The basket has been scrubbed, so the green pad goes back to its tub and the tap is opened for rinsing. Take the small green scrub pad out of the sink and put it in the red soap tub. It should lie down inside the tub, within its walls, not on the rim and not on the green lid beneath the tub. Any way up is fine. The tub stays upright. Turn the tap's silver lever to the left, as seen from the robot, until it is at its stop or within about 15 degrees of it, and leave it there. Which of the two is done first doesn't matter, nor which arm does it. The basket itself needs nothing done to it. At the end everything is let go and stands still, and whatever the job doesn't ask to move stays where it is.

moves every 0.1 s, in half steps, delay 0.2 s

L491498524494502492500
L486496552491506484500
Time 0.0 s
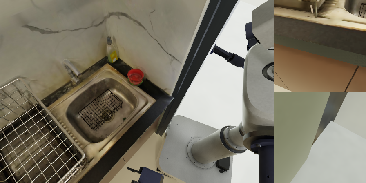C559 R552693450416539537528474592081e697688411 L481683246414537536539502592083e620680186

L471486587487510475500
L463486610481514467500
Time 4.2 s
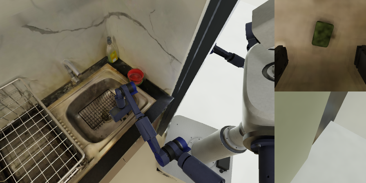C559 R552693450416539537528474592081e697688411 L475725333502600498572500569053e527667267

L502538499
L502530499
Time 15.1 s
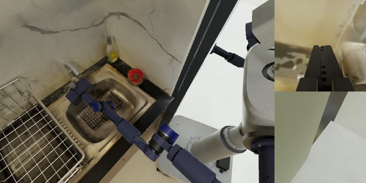C559 R552693450416539537528474592081e697688411 L393684373429524567562476575000e513653271

L516484482
L550484469493504505500
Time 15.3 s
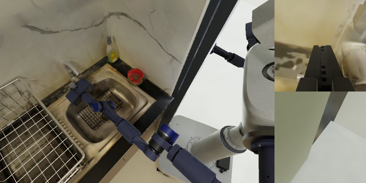C559 R552693450416539537528474592081e697688411 L393683373429524567562476575000e513654270

L576486458489506509500e493582370
L598502450480508513540e503580368
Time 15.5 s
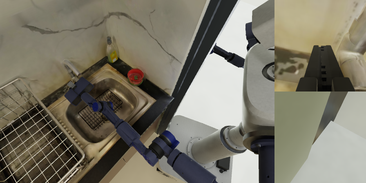C559 R552693450416539537528474592081e697688411 L394679370429523566562477575000e513657264

L596500440476508519540
L575498452482506514540
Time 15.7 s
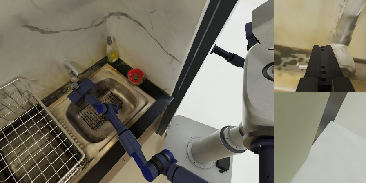C559 R552693450416539537528474592081e697688411 L403676366429523567565484574005e512665251

L556500462487504510540
L529502481493502505538
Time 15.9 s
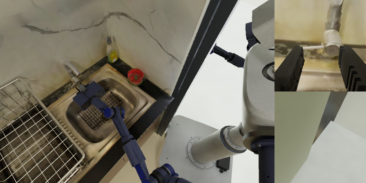C559 R552693450416539537528474592081e697688411 L413675361429523567568494573036e513671241

L507502495498500501523
L500502500500500500507
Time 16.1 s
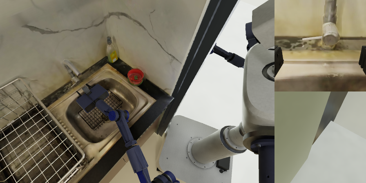C559 R552693450416539537528474592081e697688411 L417675357430523567569499573068e514674236

hold
hold
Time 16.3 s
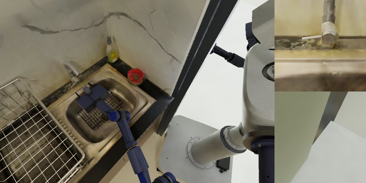C559 R552693450416539537528474592081e697688411 L418675357430524567569499573082e515674235

hold
hold
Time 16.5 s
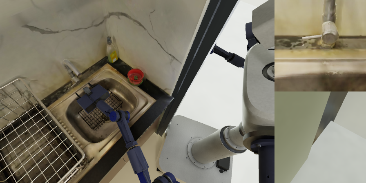C559 R552693450416539537528474592081e697688411 L418675357429524567569499573082e515674235

hold
hold
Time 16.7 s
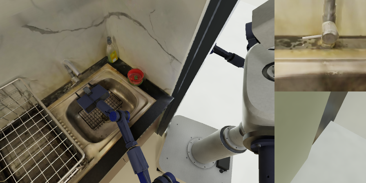C559 R552693450416539537528474592081e697688411 L418675357429524567569499573082e515674235

hold
hold
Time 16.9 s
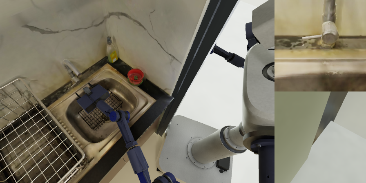C559 R552693450416539537528474592081e697688411 L418675357429524567569499573082e515674235

hold
hold
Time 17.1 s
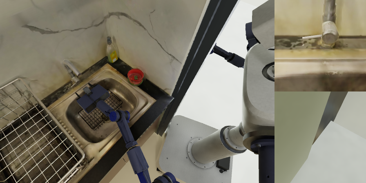C559 R552693450416539537528474592081e697688411 L418675357429524567569499573082e515674235

hold
hold
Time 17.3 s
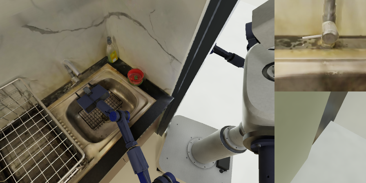C559 R552693450416539537528474592081e697688411 L418675357429524567569499573082e515674235

hold
hold
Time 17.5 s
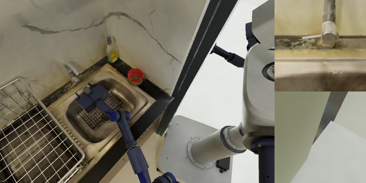C559 R552693450416539537528474592081e697688411 L418675357429524567569499573082e515674235

done
